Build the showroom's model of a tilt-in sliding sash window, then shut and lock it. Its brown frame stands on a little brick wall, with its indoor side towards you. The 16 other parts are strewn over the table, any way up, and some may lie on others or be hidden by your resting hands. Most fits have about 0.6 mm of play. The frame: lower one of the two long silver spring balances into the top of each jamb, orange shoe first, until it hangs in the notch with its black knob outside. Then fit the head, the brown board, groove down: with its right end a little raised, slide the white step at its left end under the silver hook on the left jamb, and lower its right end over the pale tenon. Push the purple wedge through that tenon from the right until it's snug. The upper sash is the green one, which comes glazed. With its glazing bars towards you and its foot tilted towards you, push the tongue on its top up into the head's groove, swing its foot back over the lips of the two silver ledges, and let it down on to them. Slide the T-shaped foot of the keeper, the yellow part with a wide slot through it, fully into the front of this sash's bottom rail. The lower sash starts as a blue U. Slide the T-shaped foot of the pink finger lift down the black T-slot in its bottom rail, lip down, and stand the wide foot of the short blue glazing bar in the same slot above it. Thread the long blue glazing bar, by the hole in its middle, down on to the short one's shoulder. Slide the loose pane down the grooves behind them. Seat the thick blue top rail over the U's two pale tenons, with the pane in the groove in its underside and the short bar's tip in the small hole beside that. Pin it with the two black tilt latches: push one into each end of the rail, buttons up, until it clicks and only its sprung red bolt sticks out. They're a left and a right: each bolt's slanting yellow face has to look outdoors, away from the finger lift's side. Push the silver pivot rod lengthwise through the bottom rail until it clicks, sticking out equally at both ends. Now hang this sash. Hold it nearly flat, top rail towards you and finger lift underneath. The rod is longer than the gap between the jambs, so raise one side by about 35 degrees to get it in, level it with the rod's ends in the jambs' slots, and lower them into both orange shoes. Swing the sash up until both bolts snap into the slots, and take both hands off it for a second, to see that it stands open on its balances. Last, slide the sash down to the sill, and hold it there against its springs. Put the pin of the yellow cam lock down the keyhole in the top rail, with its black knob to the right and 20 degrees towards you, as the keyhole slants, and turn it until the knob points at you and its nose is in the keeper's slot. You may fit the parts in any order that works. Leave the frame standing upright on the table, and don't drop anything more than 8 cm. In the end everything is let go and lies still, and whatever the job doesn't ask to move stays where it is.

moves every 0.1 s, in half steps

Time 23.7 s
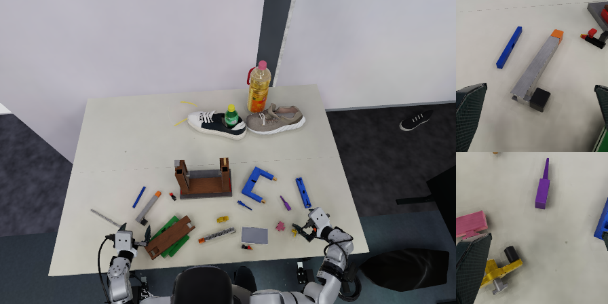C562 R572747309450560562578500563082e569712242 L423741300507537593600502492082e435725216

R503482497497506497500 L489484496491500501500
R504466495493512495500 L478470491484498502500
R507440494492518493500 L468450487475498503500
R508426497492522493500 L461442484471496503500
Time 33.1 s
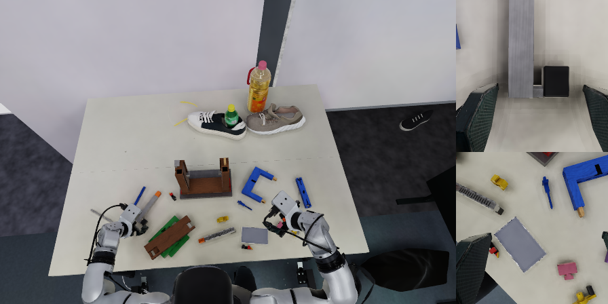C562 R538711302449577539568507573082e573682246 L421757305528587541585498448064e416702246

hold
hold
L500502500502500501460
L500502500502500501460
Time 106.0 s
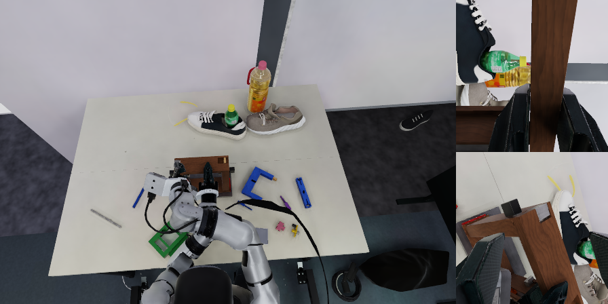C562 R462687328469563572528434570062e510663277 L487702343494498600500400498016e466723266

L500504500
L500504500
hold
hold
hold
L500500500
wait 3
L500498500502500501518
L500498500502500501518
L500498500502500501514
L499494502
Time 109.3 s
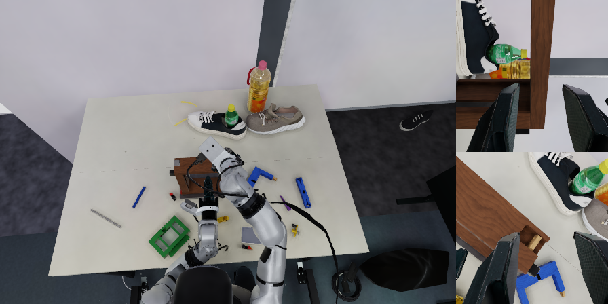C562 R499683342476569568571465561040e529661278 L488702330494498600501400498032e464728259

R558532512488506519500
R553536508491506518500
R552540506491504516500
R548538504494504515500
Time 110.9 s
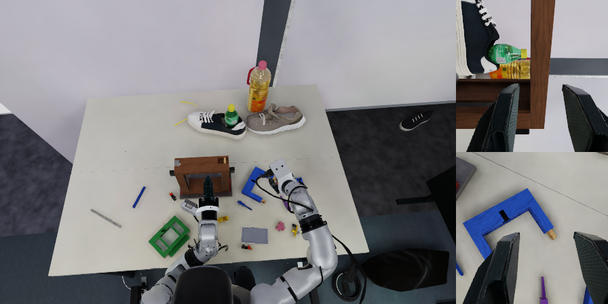C562 R546718339477572566587484547040e564680266 L488702330494498600501400498032e464728259

R524544473503496508500
R523546470503496510500
R522550468501496509500
R520550465500496511500
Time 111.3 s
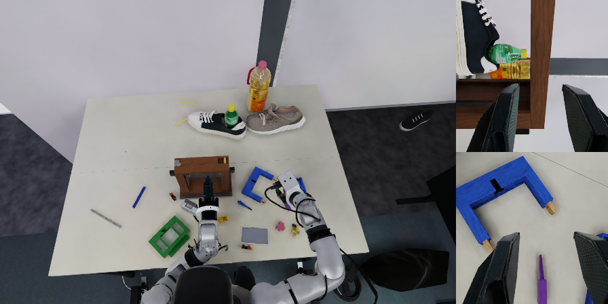C562 R553729332475572565587487547040e569683259 L488702330494498600501400498032e464728259

R520550465499496513500
R521550463501496513500
R524548462500498515500
R528542464498500514500
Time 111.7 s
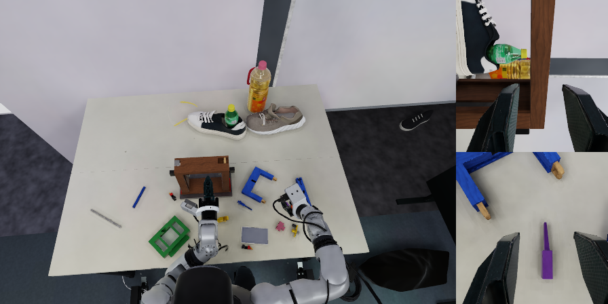C562 R559740324471572563587493548040e571684254 L488702330494498600501400498032e464728259

R526536467499500513500
R520526476500500511500
R520520478501502509500
R518516481500502506500
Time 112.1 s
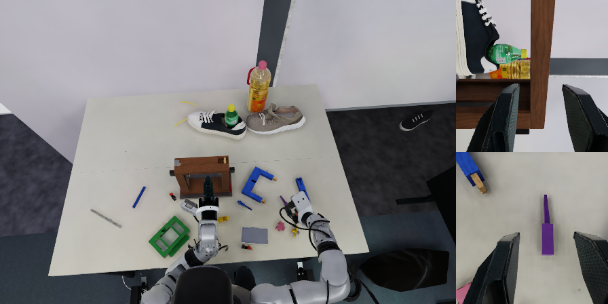C562 R563745319467571563587497549040e572685252 L488702330494498600501400498032e464728259

R516516483500502506500
R514512486500504506500
R510510487500504506500
R507510488498502506500
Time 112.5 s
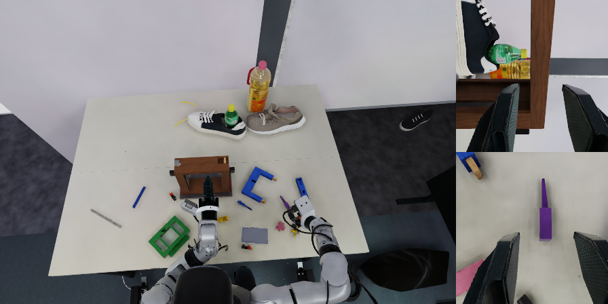C562 R565747317466570563588499548040e572686251 L488702330494498600501400498032e464728259

R510510487
R512510487
R507510488
R506506491
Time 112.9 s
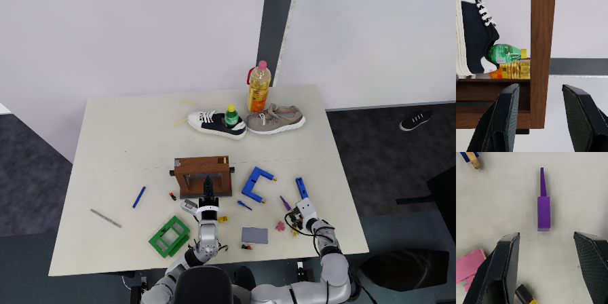C562 R566748315466570562587499548040e572686251 L488702330494498600501400498032e464728259

R502504494499504504500
R501504496499504504500
R501504496
R501502496
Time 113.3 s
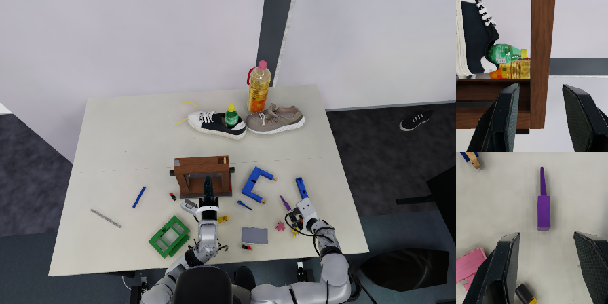C562 R566748315466570562588500548040e572686251 L488702330494498600501400498032e464728259

R501504496
hold
hold
hold
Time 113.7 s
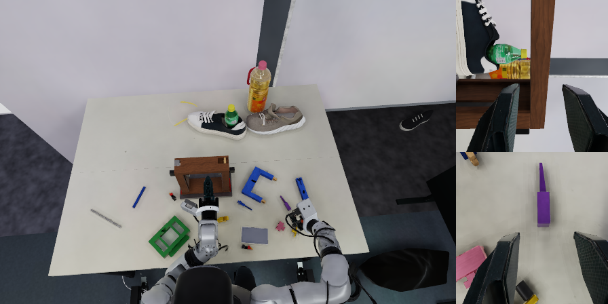C562 R567749314466570562588501547040e572687251 L488702330494498600501400498032e464728259

hold
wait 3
R493512512502500501494
R488526523503500499494
R489530528
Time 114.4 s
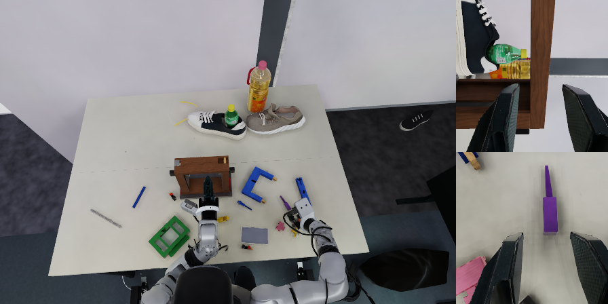C562 R564752317464569563588503547034e572690253 L488702330494498600501400498032e464728259

R496522526
R498520521
R497518518
R498514516
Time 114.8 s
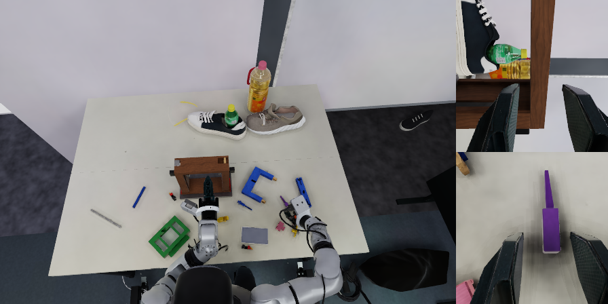C562 R563756320465569563588502547034e570694256 L488702330494498600501400498032e464728259

R498512514
R501508507
R501504503
hold
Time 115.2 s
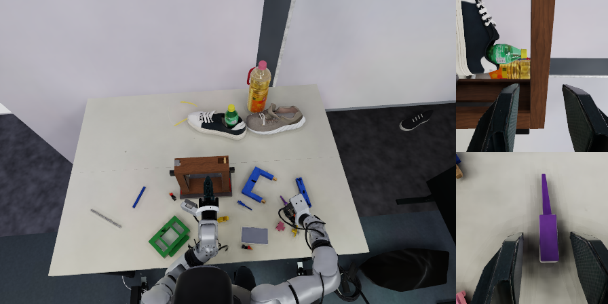C562 R563757322466569564589501546034e570695257 L488702330494498600501400498032e464728259

hold
R500502500501500498465
R500502500501498498465
R498500499500498500480
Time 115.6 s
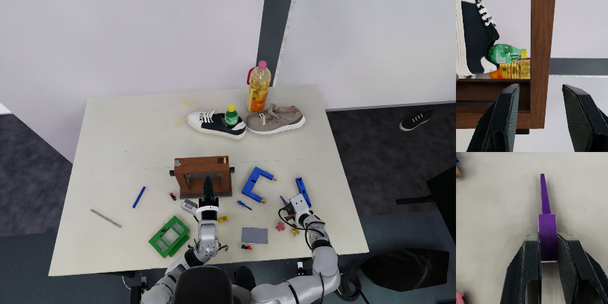C562 R563757322466569564589500546012e570695257 L488702330494498600501400498032e464728259

R498500499498498499489
R499502497498500499489
R501500498500500500489
R501486498
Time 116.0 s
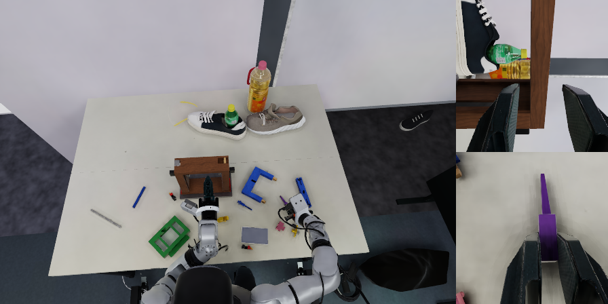C562 R563757322466569564588500547011e570695257 L488702330494498600501400498032e464728259

R501472498
R501456498
R497444503
R495458507
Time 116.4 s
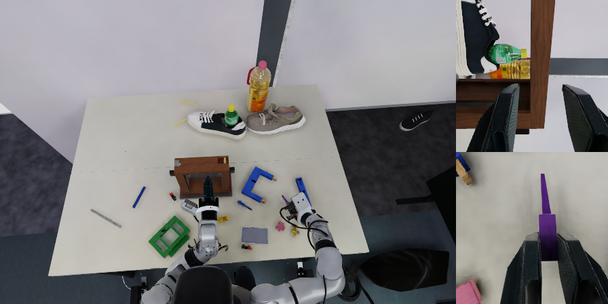C562 R563751321467570563588500547011e571690255 L488702330494498600501400498032e464728259

R493478506
R498490506
R499488508
R501488507
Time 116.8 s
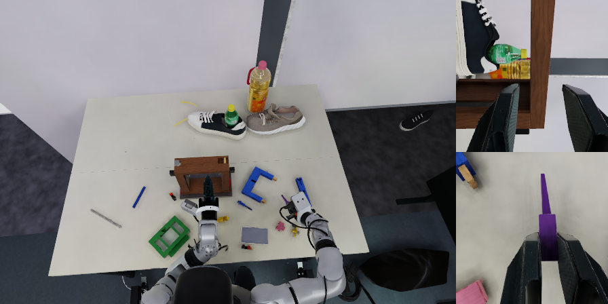C562 R563750321466571562588500548011e571689255 L488702330494498600501400498032e464728259

R501488507
R500492506
R500494504
R501496503
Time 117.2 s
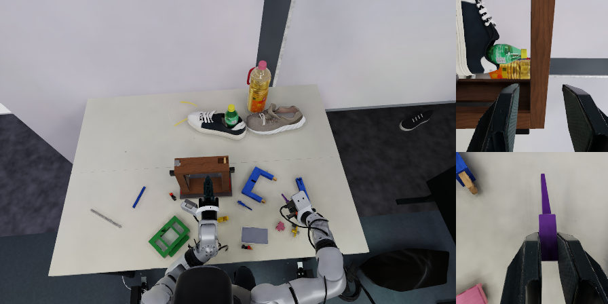C562 R563749322466570563588500547011e571689255 L488702330494498600501400498032e464728259

hold
hold
hold
R506486517510496496490 L503482497508506507527
R512470535523490490490 L509462495515512517527
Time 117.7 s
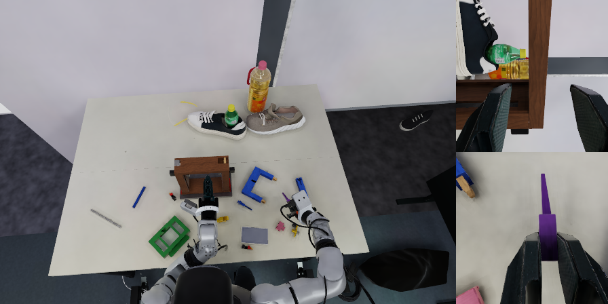C562 R564747323466568566588498547011e571689255 L488701329496496600504400496051e463728260

R518460546534484486490 L516446493520518525515
R517456548537480483490 L525442493523522529500
R517454543539480479490 L527448492522522530500
R518454540538482476490 L532450491521522532500
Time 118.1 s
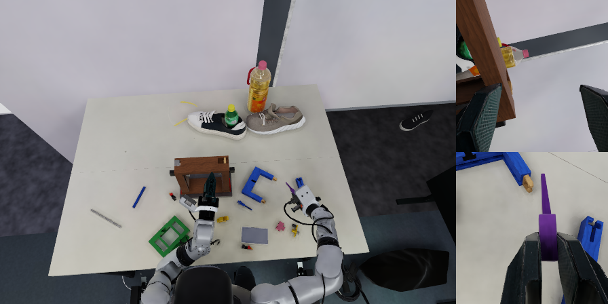C562 R567739332465555576582478554011e570692257 L492691328510482598521404481059e457725263

R514456536536482476490 L534454490521522534500
R513460533536482476490 L534458490521522534500
R510460528535482473490 L534464490520520536500
R509462525535484471490 L533468492518518535500
